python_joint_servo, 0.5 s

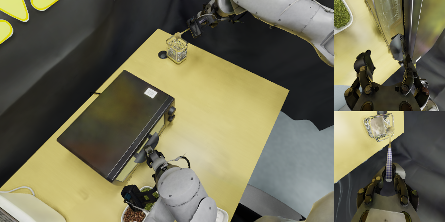R joints -16 -28 32 -65 -82 -52 35, 583 -575 243, 54 -26 -80, 76 -25 60, 15. L joints 6 -63 6 -111 -122 14 68, 426 2 185, 54 -19 -82, 77 -28 57, 83. Camera 327 67 765, 25 -36 -90, -83 -56 0
right.servo_j([-0.277, -0.486, 0.556, -1.131, -1.424, -0.906, 0.613])
right.gripper.move(0.015)
left.servo_j([0.107, -1.102, 0.107, -1.938, -2.129, 0.251, 1.192])
left.gripper.move(0.083)

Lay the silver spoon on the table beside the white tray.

right.servo_j([-0.366, -0.415, 0.609, -1.348, -1.107, -0.823, 0.915])
right.gripper.move(0.000)
left.gripper.move(0.084)
